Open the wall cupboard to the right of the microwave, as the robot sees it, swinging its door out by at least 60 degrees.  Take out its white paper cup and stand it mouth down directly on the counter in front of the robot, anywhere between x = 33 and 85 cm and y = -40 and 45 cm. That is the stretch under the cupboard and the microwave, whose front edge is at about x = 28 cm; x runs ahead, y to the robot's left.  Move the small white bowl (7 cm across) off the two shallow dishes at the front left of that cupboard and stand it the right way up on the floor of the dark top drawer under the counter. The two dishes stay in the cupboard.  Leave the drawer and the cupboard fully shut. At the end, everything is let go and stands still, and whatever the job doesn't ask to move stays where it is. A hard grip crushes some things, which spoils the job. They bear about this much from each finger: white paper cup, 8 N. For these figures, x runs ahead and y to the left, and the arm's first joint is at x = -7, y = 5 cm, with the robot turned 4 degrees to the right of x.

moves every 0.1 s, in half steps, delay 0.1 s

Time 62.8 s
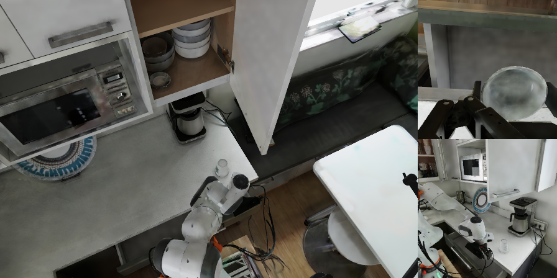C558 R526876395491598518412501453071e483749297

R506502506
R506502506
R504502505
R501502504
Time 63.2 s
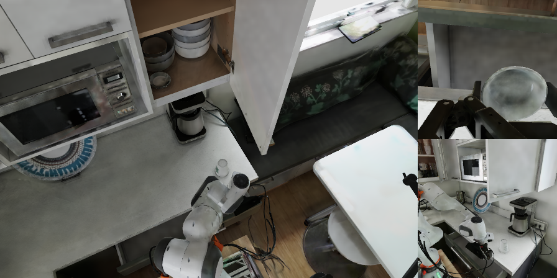C558 R527877395491598518412501452071e484749297

hold
hold
R497498497
R496498495
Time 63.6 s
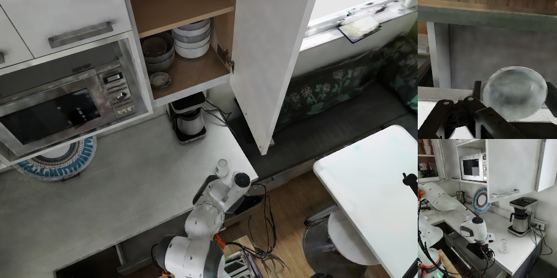C558 R527877396491598517412500452071e485749299

R497498497
R499498496
R499496498
R499496498
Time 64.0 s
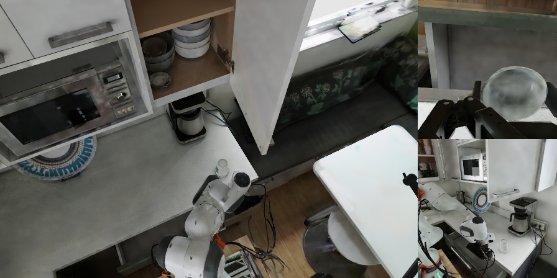C558 R527877396490598517412499452071e485749299

R501496497
R501496497
hold
hold
hold
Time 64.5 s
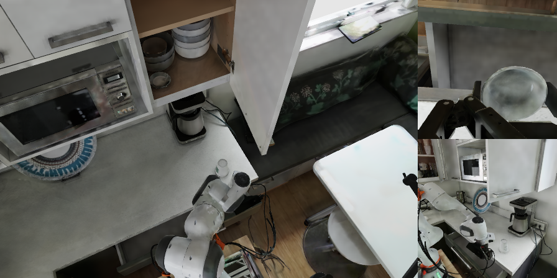C558 R527877396490598517412500452071e485749298

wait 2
R499524498
R499546498
R499586498
R501620504
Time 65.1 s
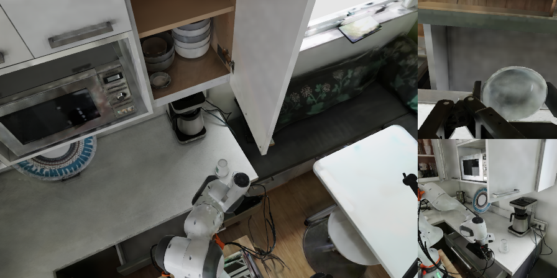C558 R526878395491598516412500452071e486749300

R499646509
R496658514
R493658523
R489654531
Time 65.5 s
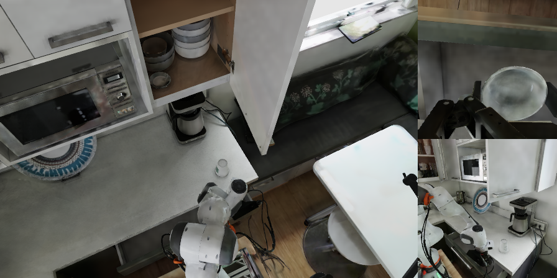C558 R527896394493599515413501452071e498749312

R486636534503502508490
R485620537504502507490
R486594534504502505490
R487574530
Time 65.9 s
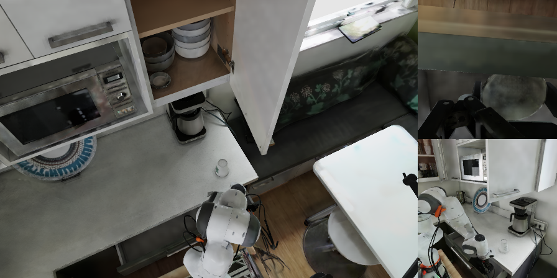C558 R526913397491598515412500452071e516755328

R491552522
R494538519
R498526513
R499520509
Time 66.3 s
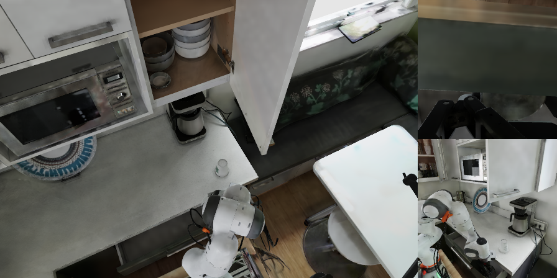C558 R525919399490598515412498452071e521760335

R500518506
R500516506
R500516506
R499516504
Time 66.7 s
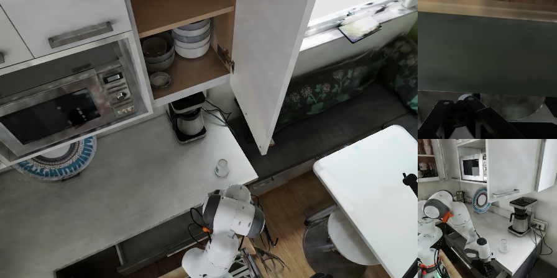C558 R525920399490598516412499452071e521760336

R497514503
R499512503
R499506503
hold
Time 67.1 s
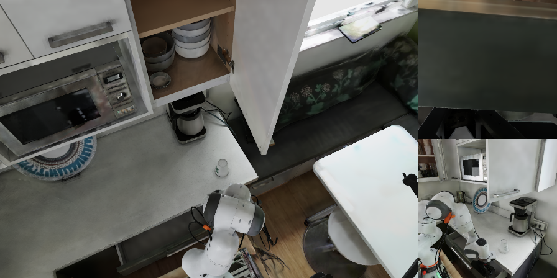C558 R524922400491598516412500452071e521761338

hold
hold
hold
R501498497500500500517
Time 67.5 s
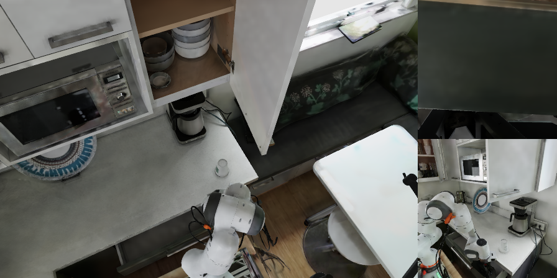C558 R524922400491598517412500452071e521762338

R501498497500500500517
R501498497500500500517
R501498497500500500511
hold
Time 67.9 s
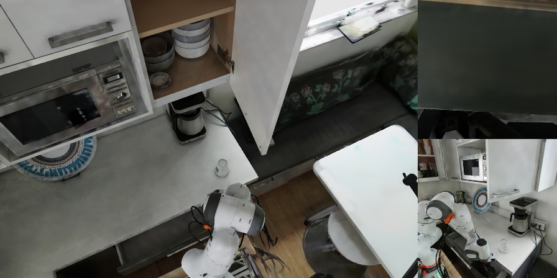C558 R524922400491598517412500452086e522762338

hold
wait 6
R502478495
R503456490
R506418481
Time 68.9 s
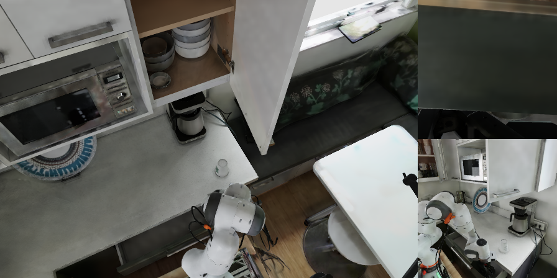C558 R525921401491598517412500453087e521761336

R508384468
R512362460
R516350452497496497500
R510368454496496495500
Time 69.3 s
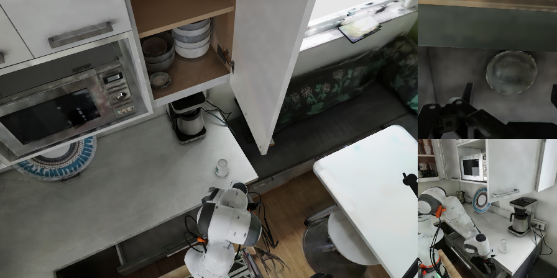C558 R526907400489598518411499454087e514754325

R503388459496494495500
R496428470499496496500
R492462477
R487486486
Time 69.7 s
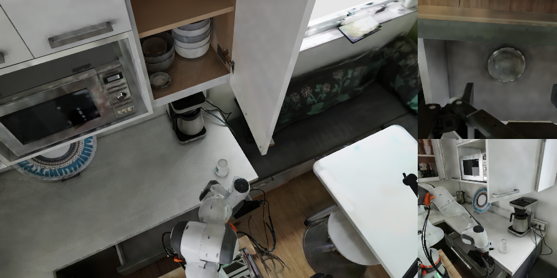C558 R529892396493598517411501454087e496749311

R484496491499496504500
R482498496500494506500
R483498499500494506500
R485496501499496504500
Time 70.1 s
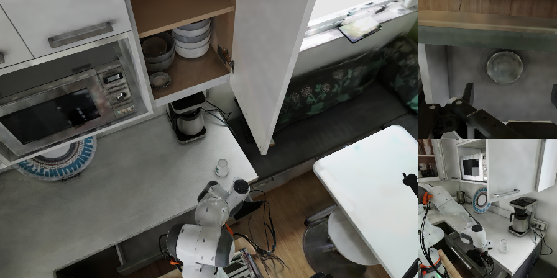C558 R529891394492598517412501453087e493749309

R489496504
R491494505
R496496506
R498496505
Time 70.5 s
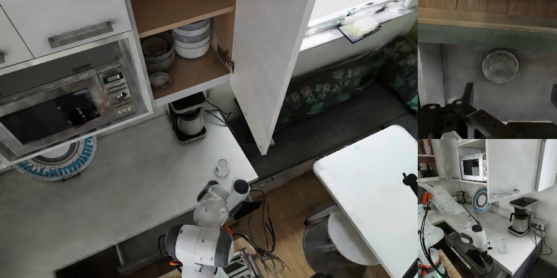C558 R527891394491598516412500452087e492749308

R499498504
R501500504
hold
hold
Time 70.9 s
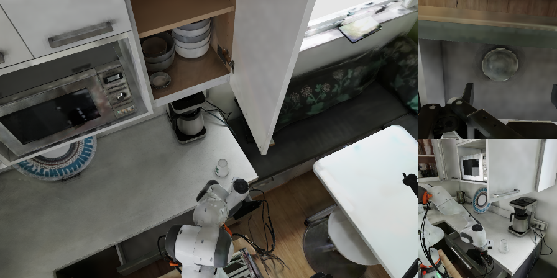C558 R527890394491598517412500452087e492749308

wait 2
R533478478506514519460
R565454455512526536460
R588460430514538552460
R595476413510542560460
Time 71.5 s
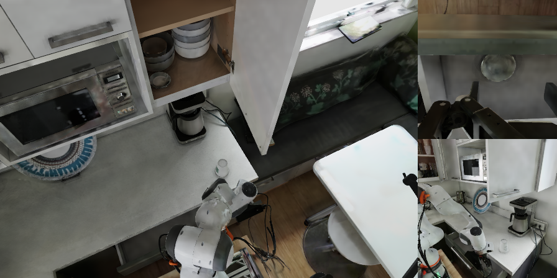C558 R531888390481596520409490459071e493748306

R582514405505544566460
R571546404500546570460
R542594437500538563460
R519632468500528557461
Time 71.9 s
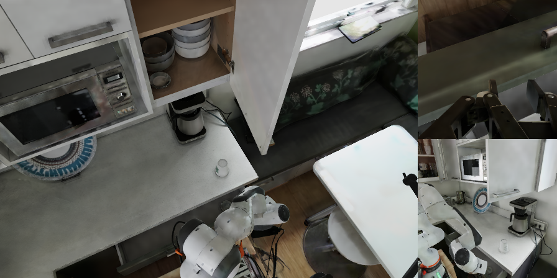C558 R543887376457585531410462480035e502749306

R491652510499518547471
R472654537499510540479
R477616544499506528489
R488580540499502515500
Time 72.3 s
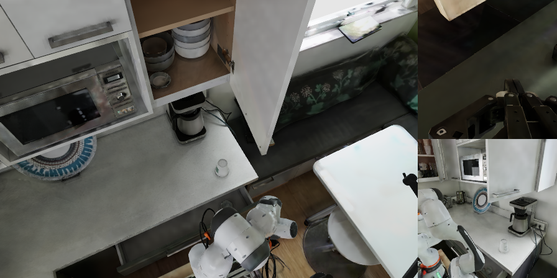C558 R541903375441572537420441488002e526754316

R491546541500500506500
R490524544501498504500
R479514556504496507500
R466512575506494511500
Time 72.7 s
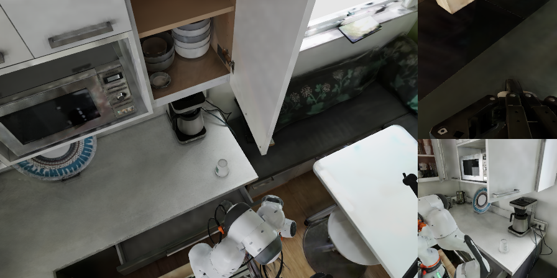C558 R540910380437568538424436487000e537760321

R452510601510492518500
R441510624512490523500
R435508632513490527500
R436508634512492530500
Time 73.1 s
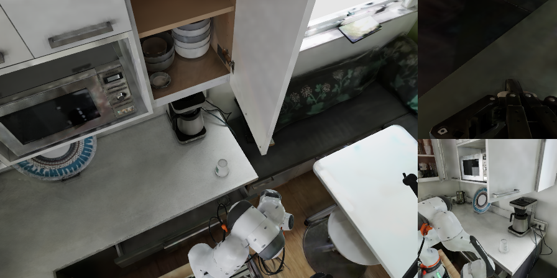C558 R535910391431562538429433481000e540764326

R441508619510494528500
R450510601506494525500
R463512576503498520500
R473512556499500515500
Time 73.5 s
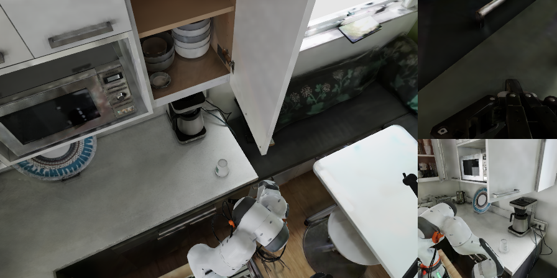C558 R526909407423551538438427472000e546771332

R481514538497502510500
R484512529494502506500
R484512527493502504500
R481510532493502504500
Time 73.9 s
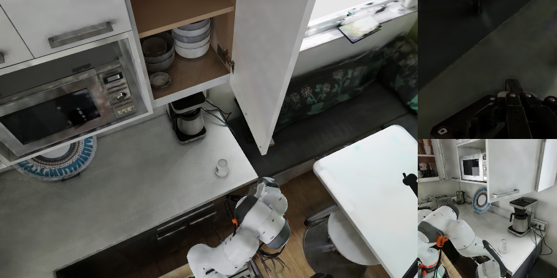C558 R525909412421547539441425470000e548775335

R481510532493502504500
R481510532493502504500
R481510532493502504500
R481510532495502504500
R481510532495500504500
R481510532495500504500
R481510532495500504500
R481510532495500504500
R501498510495500504500
R520486491495500504500
R556448460492504503500
R590412429492506503500
R597366431489510499500
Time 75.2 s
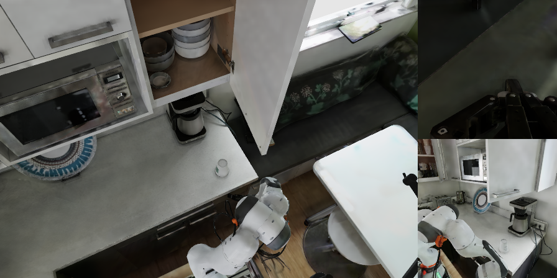C558 R528906412420545540442424470000e547773333

R589332446487516498500
R566314469484518497500
R543310483480520496500
R533312491480520496500
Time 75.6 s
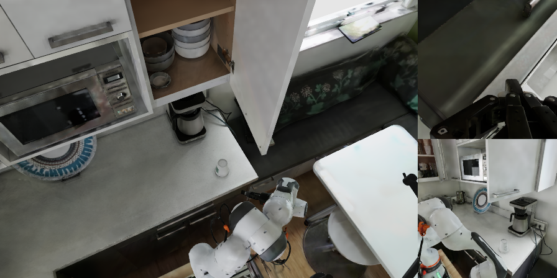C558 R545881409423544547441423475000e539762322

R532316495480522496500
R535318505483522499500
R541318514484522501500
R544320523485516505500
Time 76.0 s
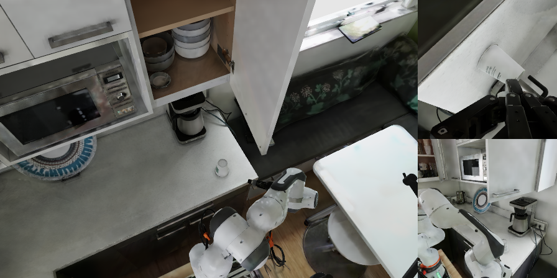C558 R550850412428548551438424484000e523753314

R544322529486512509500
R546324535489510510500
R548326541489508512500
R551326544487506513500
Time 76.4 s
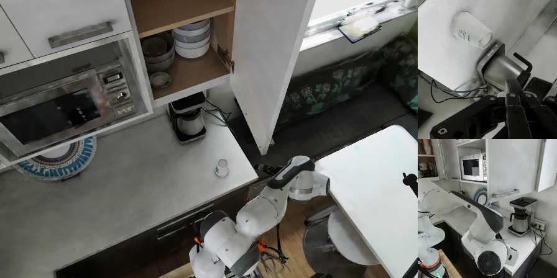C558 R555820417430548553438422488000e516750311

R554326547487506513500
R557326550487506513500
R562328553488504515500
R563328555488504515500
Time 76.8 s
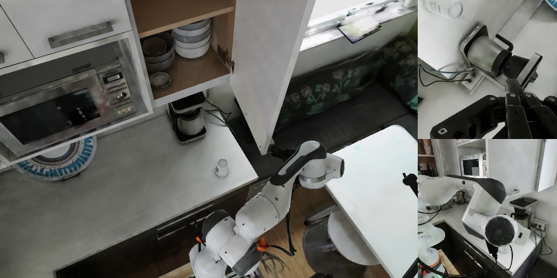C558 R560790423429546553440420490000e519751312

R564328558488504515500
R543328551489502512500
R519326542489502512500
R481332524491502510500
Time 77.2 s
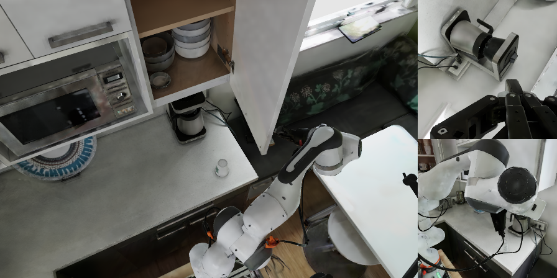C558 R564761429428544553444418492000e528755316

R453336510492502507500
R440380497491504505500
R436422492491504505500
R453468493491504505500
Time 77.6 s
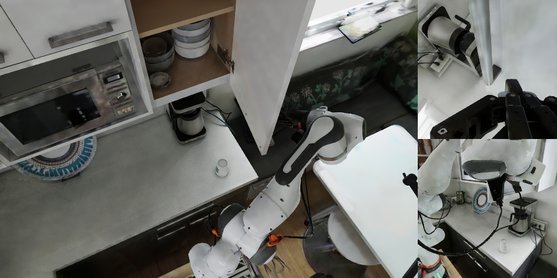C558 R554736428427544552445417492000e531757319

R466496495492506507500
R461512492492506507500
R448520490492508507500
R415520485492506507500
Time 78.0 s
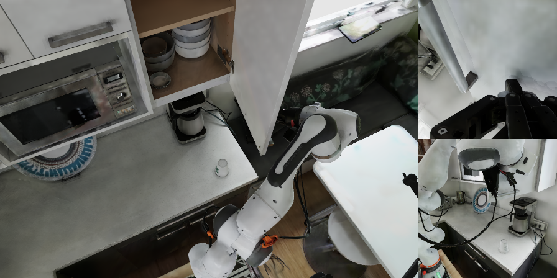C558 R547731426426544551445417491000e526755317

R388520481494504506500
R351520491495502504500
R325524502497500503500
R310526526497498503500
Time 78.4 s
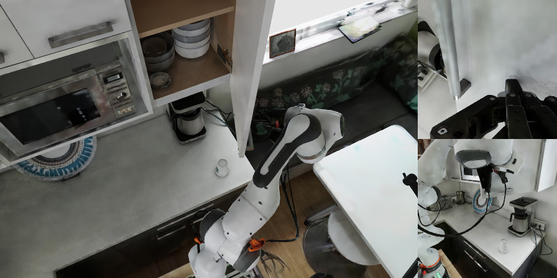C558 R530730424423544547446416491000e514750312

R306528545497498503500
R320530567497500503500
R337530585495500504500
R358528605494500506500
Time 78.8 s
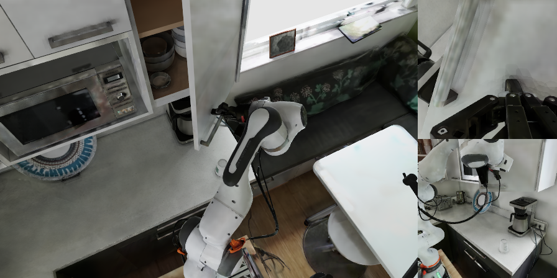C558 R499731429421545542446417486000e501748308

R374524621494500506500
R402522628491500505500
R424516631492500503500
R455508621493500504500
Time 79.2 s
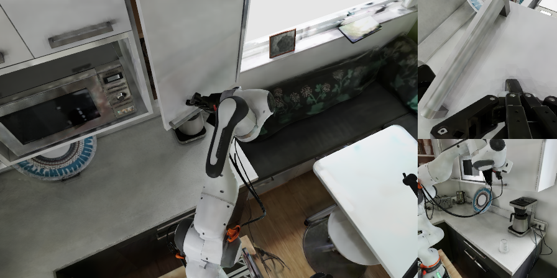C558 R476733442419544539447417484000e500749312

R474500610494500506500
R494498593494502506500
R502498580496504506500
R510498560495506504500
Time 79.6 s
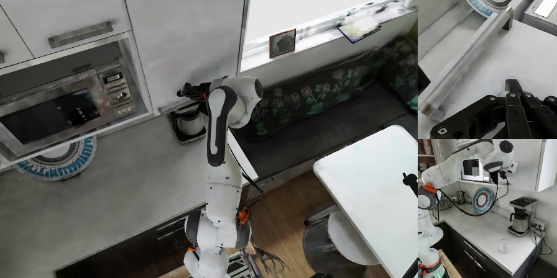C558 R468734454418544535448417482000e507752322

R514498546495508504500
R514500535494510502500
R515502531494510500500
R512506528494510500500
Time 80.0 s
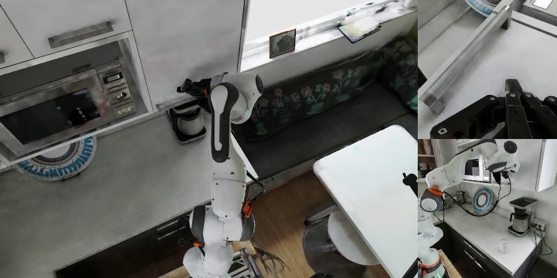C558 R468733457416543534449416482000e511754327

R512508528494510500500
R508508525496508501500
R508508525498506501500
R508508525499506503500
